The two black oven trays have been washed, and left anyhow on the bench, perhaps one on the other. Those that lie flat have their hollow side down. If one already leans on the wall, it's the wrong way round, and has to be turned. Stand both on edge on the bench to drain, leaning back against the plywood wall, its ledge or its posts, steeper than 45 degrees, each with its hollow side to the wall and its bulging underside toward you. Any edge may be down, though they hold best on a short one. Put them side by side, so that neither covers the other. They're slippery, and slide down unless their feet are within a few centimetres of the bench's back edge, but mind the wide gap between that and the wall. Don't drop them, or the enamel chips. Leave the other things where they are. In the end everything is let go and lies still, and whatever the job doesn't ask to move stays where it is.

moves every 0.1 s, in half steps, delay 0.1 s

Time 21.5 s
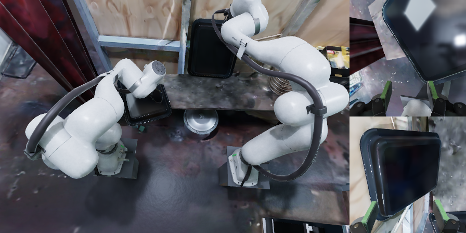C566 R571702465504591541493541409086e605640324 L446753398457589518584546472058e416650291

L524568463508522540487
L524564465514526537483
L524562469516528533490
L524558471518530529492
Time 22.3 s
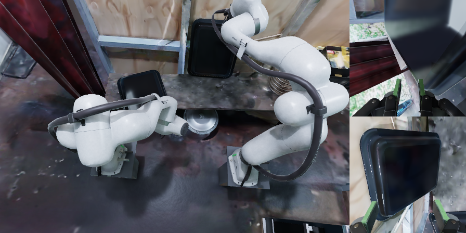C566 R571702465504591541493541409086e605640324 L456780382436551558533586462027e437652301

L530560458523542511500
L530558456518542505500
L528558456516542503500
L520558469514536503500
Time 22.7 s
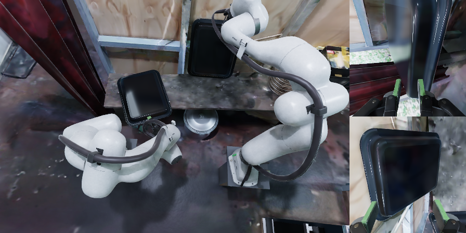C566 R571702465504591541493541409086e605640324 L462791374453536581516593468027e442666281

L513556481512530501500
L504546504504512500500
L497534516
L499516514
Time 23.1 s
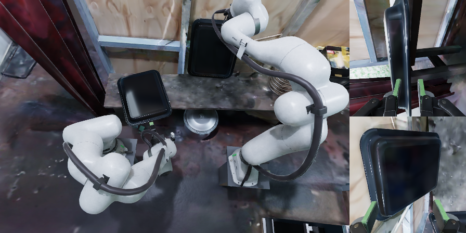C566 R571702465504591541493541409086e605640324 L464803370471528592508596473027e441681267

L502508504
L504500496
hold
hold
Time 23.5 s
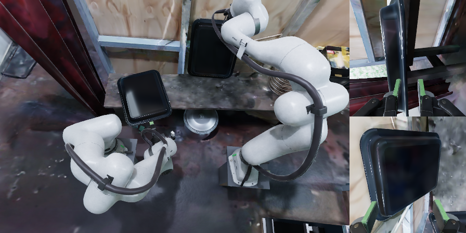C566 R571702465504591541493541409086e605640324 L464804372470529591509596472027e443682268

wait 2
L493500518
L488502535
L488504545
L492506540
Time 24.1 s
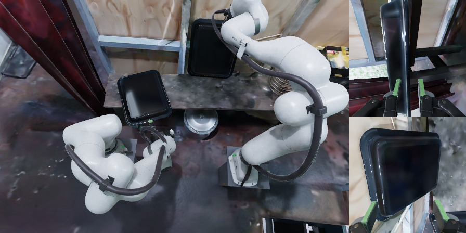C566 R571702465504591541493541409086e605640324 L462804376470529591509596473027e444684267

L495502526
L497502518
L500500508
L502500504
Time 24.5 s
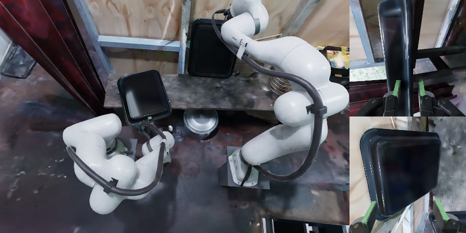C566 R571702465504591541493541409086e605640324 L461804381470529591509596472027e446686267

L502502500500502500473
L502502500500502500473
L502502500500502500476
L500500502500502500486
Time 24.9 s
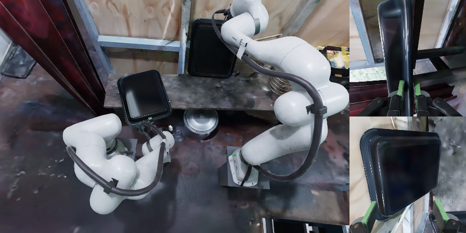C566 R571702465504591541493541409086e605640324 L461805381471529591509596472014e446686267

L500500500500500500488
L500500500500500500488
L502500500498500500488
hold
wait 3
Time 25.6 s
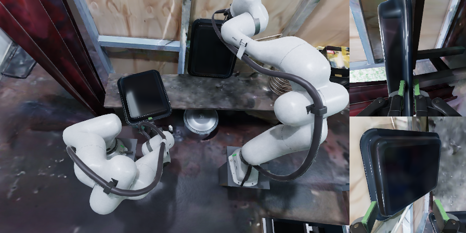C566 R571702465504591541493541409086e605640324 L461804381471529591508596472012e445686267

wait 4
L500484500
L500468500
L504434504498498498490
L506412508
L509392516494494496490
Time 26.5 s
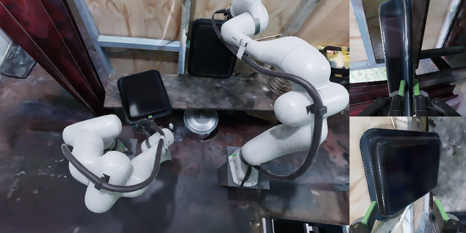C566 R571702465504591541493541409086e605640324 L462796382470532590509595470011e440678270

L511384519490494497490
L509380526484492495491
L508382528482494493492
L500380534477496489492e364446538
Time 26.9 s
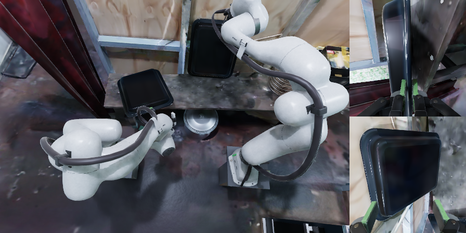C566 R571702465504591541493541409086e605640324 L465777385468540586513592462008e427660279

L492372538473498487493e349472518
L483366547465498486493e344492509
L477360553457500482494e350506504
L469364562453500481494e374508511
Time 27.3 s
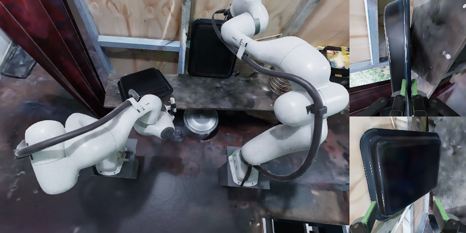C566 R571702465504591541493541409086e605640324 L464758392469553579519585450007e407654284

L466368568451500479494e403502521
L462380576451500479494e440488537
L464394578455500480494e473476552
L468420578461500484494
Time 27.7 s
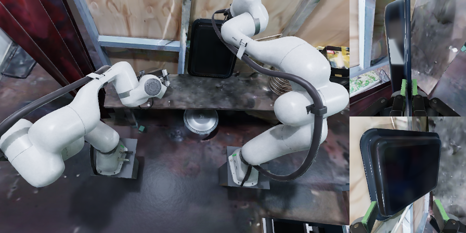C566 R571702465504591541493541409086e605640324 L457732408479580556529560425007e390652289

L474436576465498488494
L469440586467498488494
L465446590467498488494
L465458586469498488494
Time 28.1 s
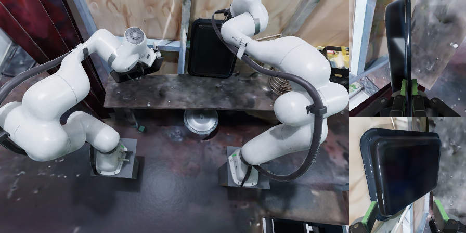C566 R571702465504591541493541409086e605640324 L450721424486592537533539414007e392646302

L465466586471498490494
L470478572475500491494
L475486559478500493494
L484486537484500495494
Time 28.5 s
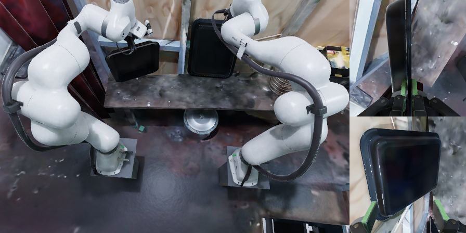C566 R571702465504591541493541409086e605640324 L443713444494598517536518408006e399640323

L489482523486498495494
L498464496488490495494
L503444482488480493494
L515438481490458493494
